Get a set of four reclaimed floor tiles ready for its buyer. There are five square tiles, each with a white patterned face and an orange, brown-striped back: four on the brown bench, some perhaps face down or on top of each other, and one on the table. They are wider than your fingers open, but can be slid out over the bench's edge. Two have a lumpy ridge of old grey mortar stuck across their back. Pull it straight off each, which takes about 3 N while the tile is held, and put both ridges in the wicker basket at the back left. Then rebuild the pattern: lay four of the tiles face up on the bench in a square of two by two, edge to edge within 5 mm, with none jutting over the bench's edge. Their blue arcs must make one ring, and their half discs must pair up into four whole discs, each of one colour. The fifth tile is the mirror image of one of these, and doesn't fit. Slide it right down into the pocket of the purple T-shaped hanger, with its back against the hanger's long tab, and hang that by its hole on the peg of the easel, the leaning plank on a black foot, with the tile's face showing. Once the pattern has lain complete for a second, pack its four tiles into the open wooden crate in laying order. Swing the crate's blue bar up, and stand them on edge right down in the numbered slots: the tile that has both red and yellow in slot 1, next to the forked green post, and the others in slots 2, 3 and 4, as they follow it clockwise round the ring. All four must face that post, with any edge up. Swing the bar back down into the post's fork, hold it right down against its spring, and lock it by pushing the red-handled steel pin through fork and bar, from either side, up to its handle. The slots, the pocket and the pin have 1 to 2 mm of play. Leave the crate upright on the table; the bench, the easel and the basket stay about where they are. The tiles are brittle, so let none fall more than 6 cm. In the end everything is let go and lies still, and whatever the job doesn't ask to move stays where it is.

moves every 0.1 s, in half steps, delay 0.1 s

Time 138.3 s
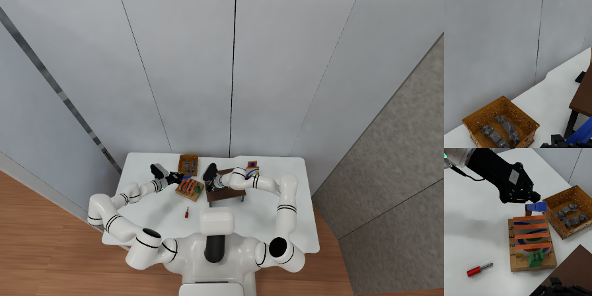C557 R478803388454585527550500586000e565723348 L445807408555558560574500432000e384721324

L530528485491494508500
L522522490494496504500
L517520493495498503500
L514518496497498503500
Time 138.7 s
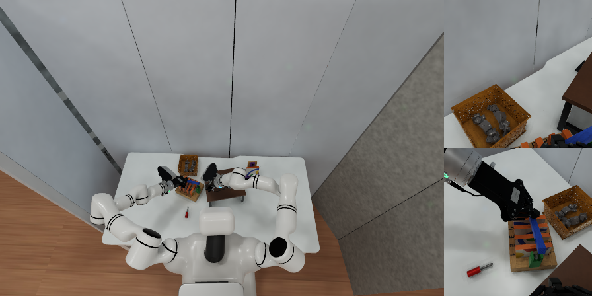C557 R478803388454585527550500586000e565723348 L450813405550564558576500435000e385722325

L515518494497498501500
L512514495497498501500
L506512496
L505510497
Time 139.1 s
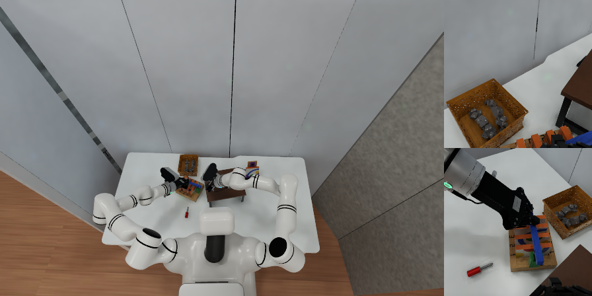C557 R478803388454585527550500586000e565723348 L451816404548566558577500436000e386725326

L505512497
L503514499498498499500
L504512499
L504508499
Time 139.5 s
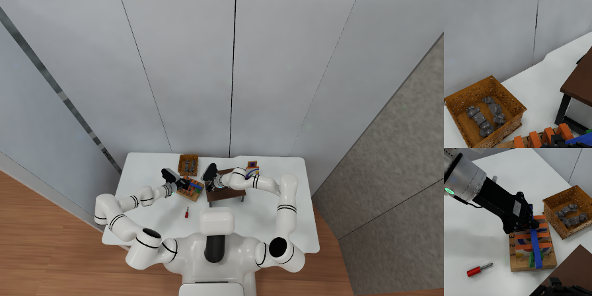C557 R478803388454585527550500586000e565723348 L452818404547567558577500436000e387726326

L503504499
hold
hold
hold
L494482479495496503530
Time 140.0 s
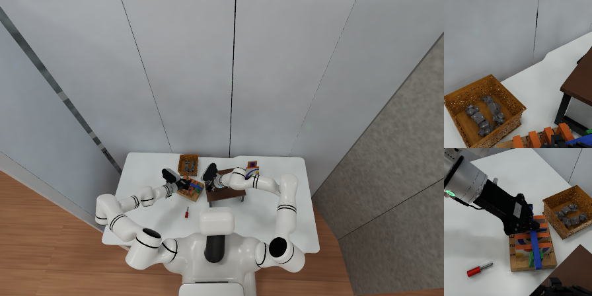C557 R478803388454585527550500586000e565723348 L452819404547567558577500437000e387727326

L488464460490492505530
R484514505499500497500 L481498422477474512523
R468528513 L479542396467458519505
R458536512499498497500 L486568367458452518500
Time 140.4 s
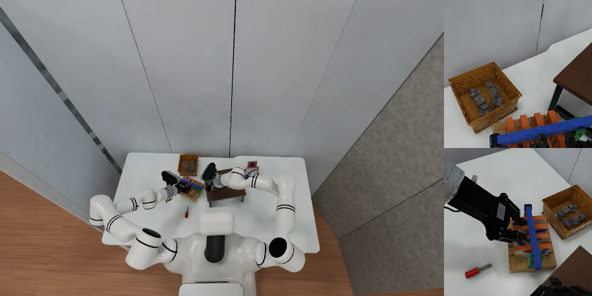C557 R476805390455585527551500586000e562724348 L450818392536576555585497448029e385725323

R456536511497498497500 L490562370459452516500
R456536511 L493558372463452515500e546598488
R456536511 L497556373465454516500e557604481
R469536505498498499500 L508536418479472506500
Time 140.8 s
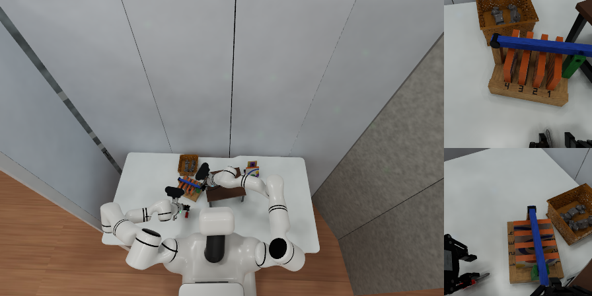C557 R469812393456586526550499587000e552728349 L446830366508592539598500482029e390739321

R481534500 L511510472494494500500
R492528499
R496524499
R499522497
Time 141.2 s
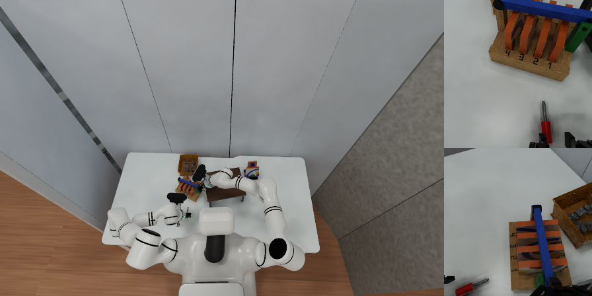C557 R465818394456586525549500587000e546731347 L448833359504594534599500489029e394746319

R501522496
R501514496
R503506497
R503504497
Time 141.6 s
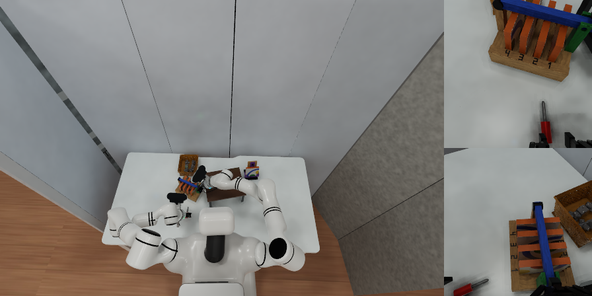C557 R465820394456586525549500587000e545733347 L448833359504594534599500489029e394746319

R503504497
R503506497
R503506497
R503504497
R503504497
R503504497
R503506497
R503506497
R503504497
R503504497
R503506497 L501520503
R503506497 L501536504
R503506497 L502540501
R503506497 L504532501
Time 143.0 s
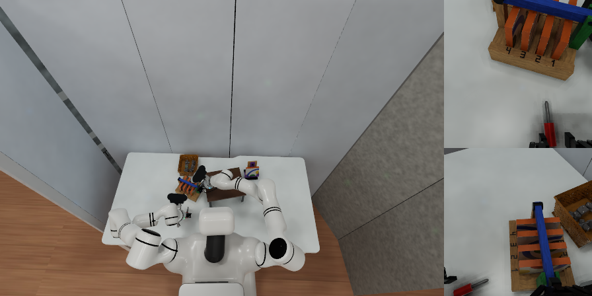C557 R465820394456586525549500587000e545733347 L447838360503594534599501489029e395747319

R503506497 L504518499
R503506497 L504514499
R503506497 L503518499
R503506497 L501518498
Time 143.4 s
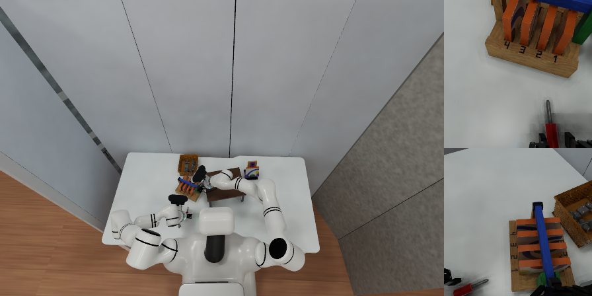C557 R465820394456586525549500587000e545733347 L447841360504594534599500489029e396749318

R503506497 L503516499
R503506497 L502512501
R503506497 L503512499
R503506497 L503514499
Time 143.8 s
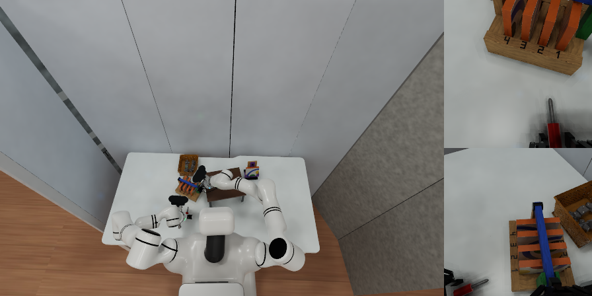C557 R465820394456586525549500587000e545733347 L447844360504594534599500489029e397750317

R503506497 L503510499500500500471
R503506497 L501506498500500500471
R503506497 L499504497498500499483
R503506497 L499502497498500499486
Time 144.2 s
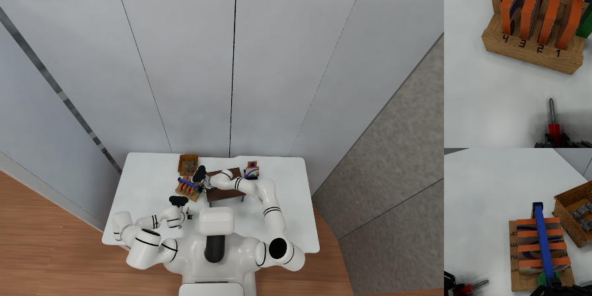C557 R465820394456586525549500587000e545733347 L448845361504594534599500488014e397750317

R503506497 L499502497500498500486
R503506497 L499502497500498500486
R503506497
R503506497
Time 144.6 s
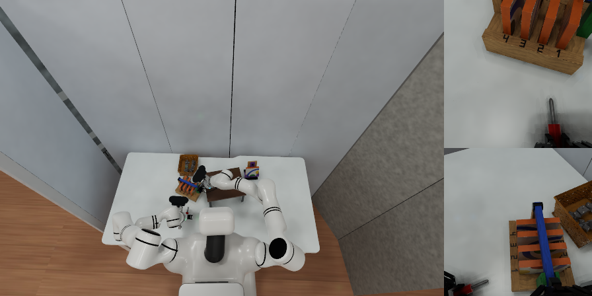C557 R465820394456586525549500587000e545733347 L448845361504594534599500489014e397750317

R503506497
R503506497
R503506497
R503506497
R503506497
R503506497
R503506497
R503506497
R505506497
R505506497
R503506497
R503506497 L500478500
R505506497 L500452500498500499490
R505506497 L508428534488508486490
R503506497 L511422558479514474490
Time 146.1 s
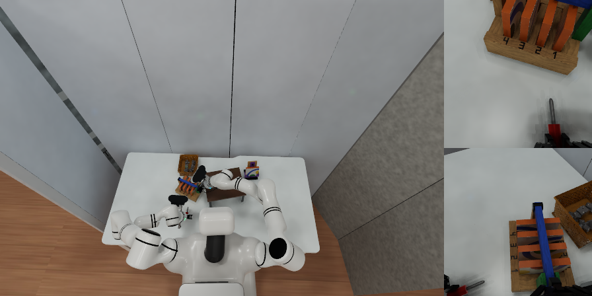C557 R465820394456586525549500587000e545733347 L449840359507595530599497488015e395746319

R503506497 L509428570485528463490
R505506497 L510452545488536460490
R505506497 L502466539495518469490
R503506497 L519460540500510462490e490506480
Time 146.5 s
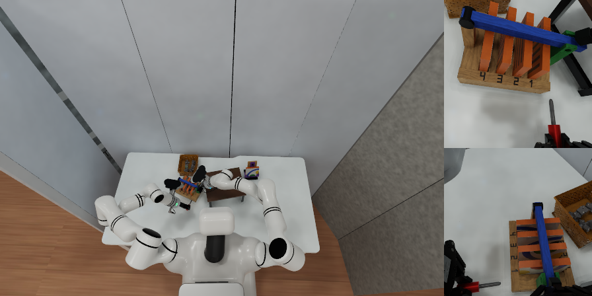C557 R465820394456586525549500587000e545733347 L451829368534593514591472468014e387730325

R503506497 L533456534498514449490
R505506497 L526478531495502465490
R505506497 L525496527494496485490
R505506497 L519496519
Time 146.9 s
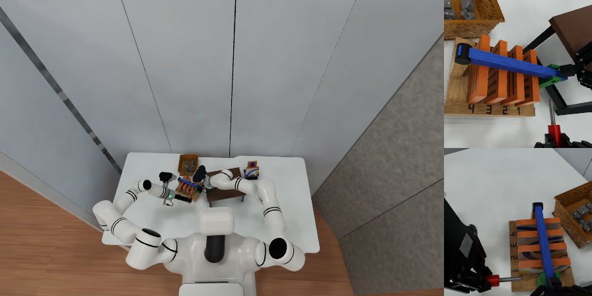C557 R465820394456586525549500587000e545733347 L455824375556582511579451463015e388733323

R503506497 L511494512
R503506497 L506496502
R505506497 L506496502
R505506497 L504498501
R505506497 L503498503
R503506497 L501498503
R504506495
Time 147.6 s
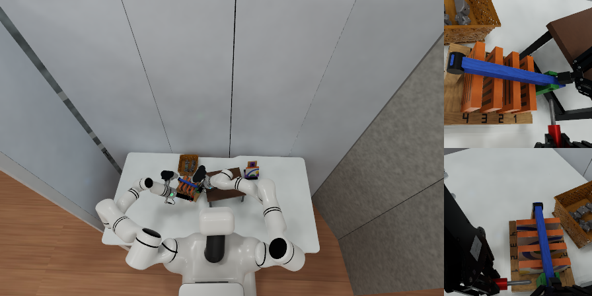C557 R465820394456586525549500587000e545733347 L457823377557582511578450463015e389734325

R506506496
R505506497
R505506497
R506506496
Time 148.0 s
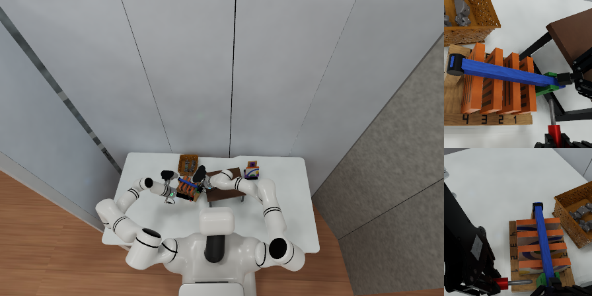C557 R465820394456586525549500587000e545733347 L457823377557582511578450463015e389734325

R506506496
R505506497 L504498506
R505506497 L506498513503500499490
R506506496 L505500510
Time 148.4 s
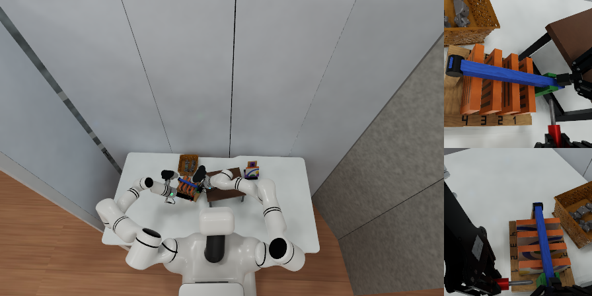C557 R465820394456586525549500587000e545733347 L457823378557582511578450462015e389734325

R506506496 L503502509
R505506497 L505500512
R505506497 L506498508
R506506496 L508498509
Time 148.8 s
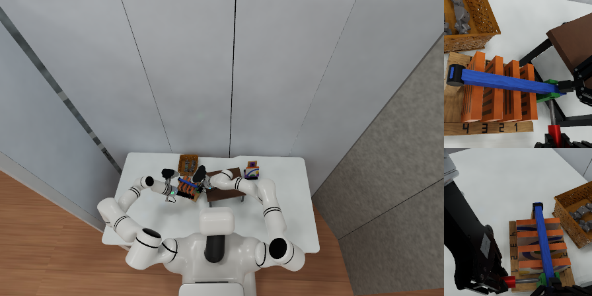C557 R465820394456586525549500587000e545733347 L458823380557581512578451462015e391735326

R506506496 L507500511
R505506497 L506500508
R505506497 L503500503
R506506496
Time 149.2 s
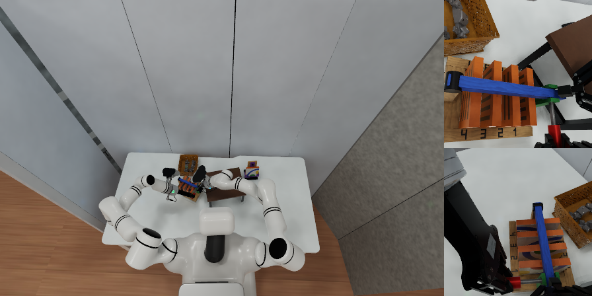C557 R465820394456586525549500587000e545733347 L458823381557581511578450462015e391735327

R506506496
R505506497
R505506497
R506506496
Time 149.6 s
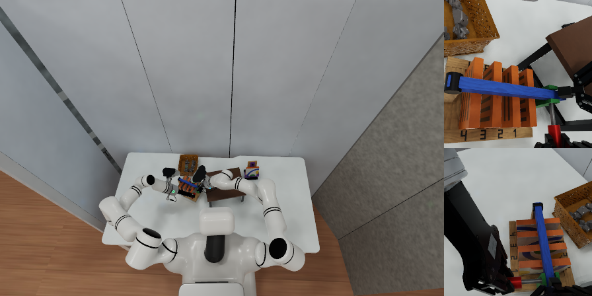C557 R465820394456586525549500587000e545733347 L459823382557581512578450462015e392735327

R506506496
R505506497
R505506497
R505506497
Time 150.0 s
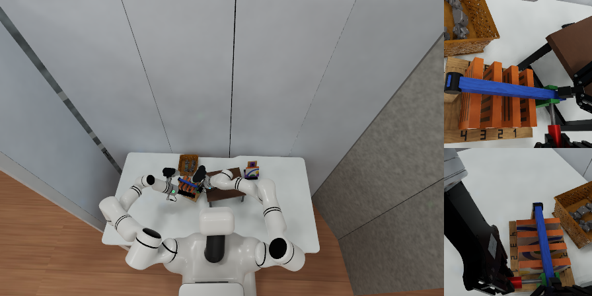C557 R465820394456586525549500587000e545733347 L459823382557581512578450462015e392735328

R505506497
R503506497
R503506497
R505506497 L505500510
R506506496 L508500520497502501490
R506506496 L508500515
R505506497 L508500513
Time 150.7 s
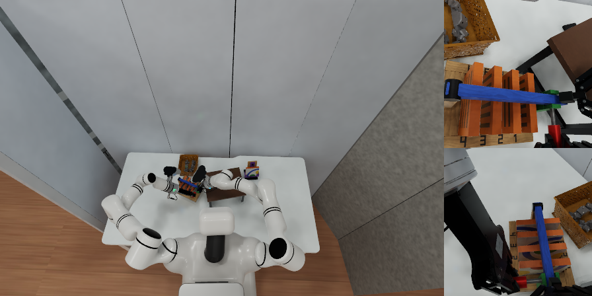C557 R465820394456586525549500587000e545733347 L460823384557581510578450462015e394735330

R505506497 L505500512
R505506497 L506500515
R506506496 L503500509
R506506496 L505500510
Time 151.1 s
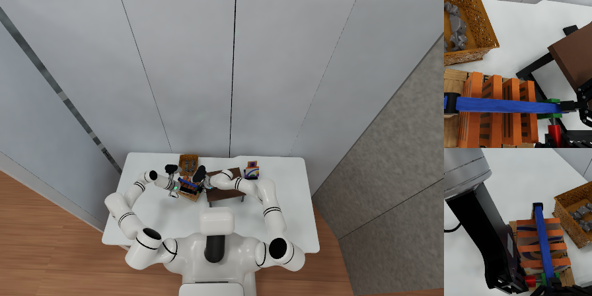C557 R465820394456586525549500587000e545733347 L461823386557582510578450462014e396735332

R505506497 L505500512
R505506497 L505500512
R506506496 L502500507
R506506496
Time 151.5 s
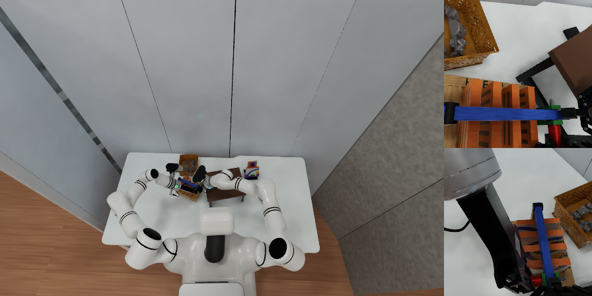C557 R465820394456586525549500587000e545733347 L462823388557582510578450462014e398735334

R505506497
R505506497
R506506496
R506506496
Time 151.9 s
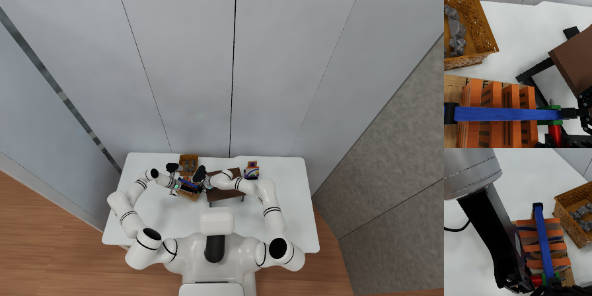C557 R465820394456586525549500587000e545733347 L462823388557582510578450462014e398735334

R505506497
R505506497
R506506496
R506506496
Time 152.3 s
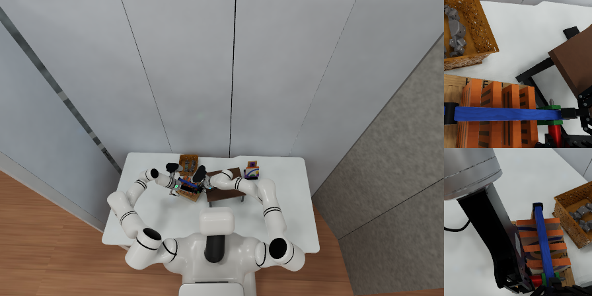C557 R465820394456586525549500587000e545733347 L462823388557582510578450462014e398735334

R505506497
R505506497
R506506496
R506506496 L499500502500500500514
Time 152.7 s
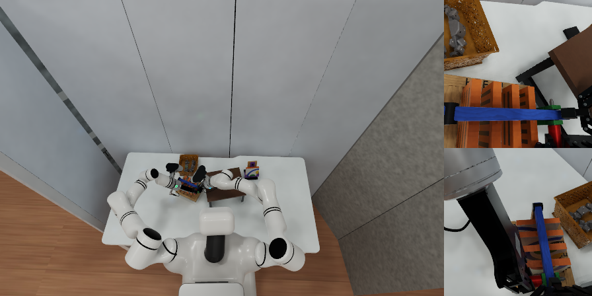C557 R465820394456586525549500587000e545733347 L462823388557582510578450462014e398735334

R505506497 L499498502500500500509
R505506497 L499498502500500500507
R506506496
R506488496 L484476497
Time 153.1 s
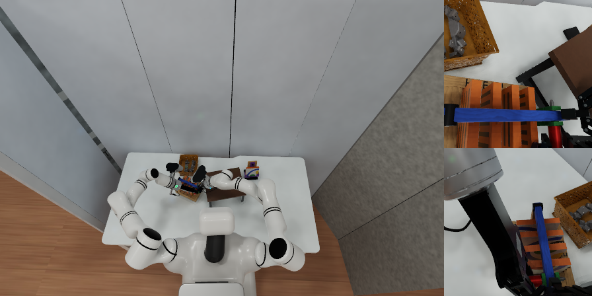C557 R465820394456586525549500587000e546733347 L462823388557582510578450462023e397735334

R506468496 L468456494
R516444495 L454446481
R528428492 L449446462
R544420489 L447446451
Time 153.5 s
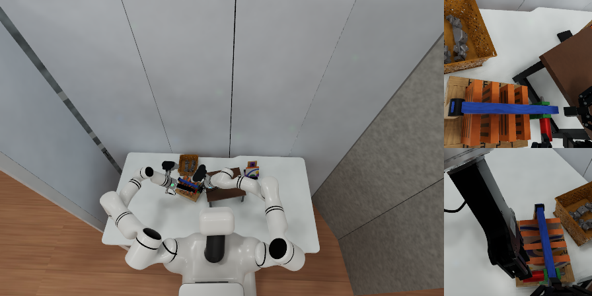C557 R467814391456587523549501587000e549729348 L457814385558581510577450461023e392730331

R551418485 L445446450
R535450495e541456505 L464468469
R517482506e514476502 L481492487
R504496506 L495502496
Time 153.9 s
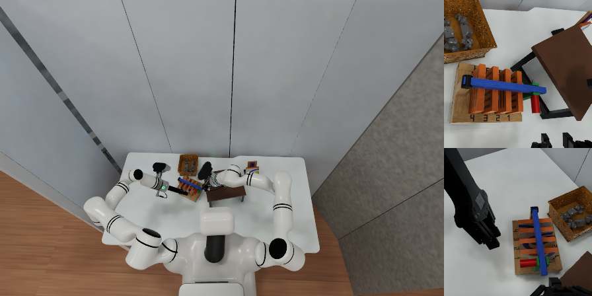C557 R474803388457587524549500587000e559721349 L450806378557581510578450462023e384723323

R497494503
R497494501
R499496502
R499496502
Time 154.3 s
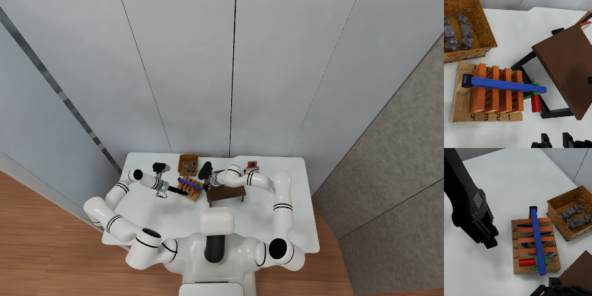C557 R474802389457587524549500587000e559720350 L450806378557582510578450462023e384723323

hold
hold
hold
hold
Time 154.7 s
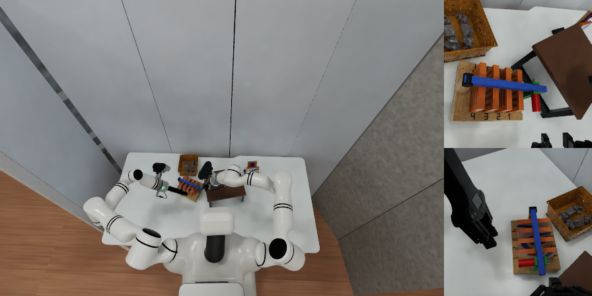C557 R474802389456587524549500587000e559720350 L449806378557582510578450462023e384723323

hold
hold
hold
hold
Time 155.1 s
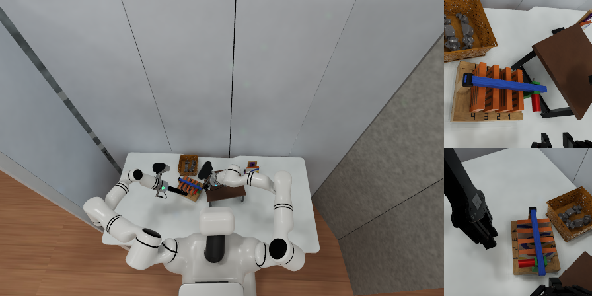C557 R474802389456587524549500587000e559720350 L449806378557582510578450462023e384723323

hold
hold
hold
hold
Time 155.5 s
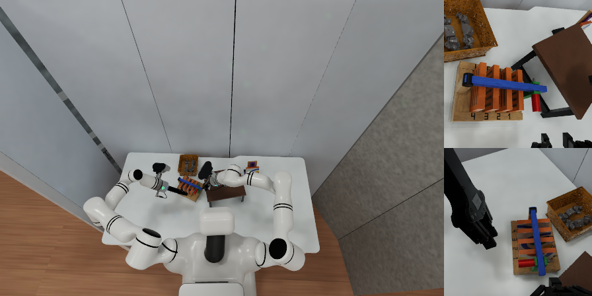C557 R474802389456587524549500587000e559720350 L449806378557582510578450462023e384723323

done
